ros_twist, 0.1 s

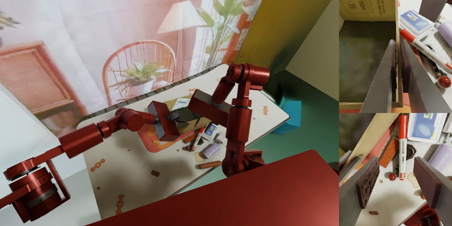R 435 -257 115, 10 11 -99, -69 -71 -15, 40. L 483 -204 92, 8 -79 -61, -100 -5 -6, 4. Base. Head -17 52. Camera 111 -17 691, 59 -18 -79, -29 -96 0

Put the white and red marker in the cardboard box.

right_twist: {linear: {x: -0.009, y: 0.011, z: 0.002}, angular: {x: 0.02, y: -0.02, z: 0.01}}
right_gripper: {position: 0.039}
left_twist: {linear: {x: 0.000, y: 0.000, z: 0.000}, angular: {x: 0.00, y: 0.00, z: 0.00}}
left_gripper: {position: 0.000}
cmd_vel: {linear: {x: 0.000, y: 0.000}, angular: {z: 0.00}}
head: {pan: 0.00, tilt: 0.00}
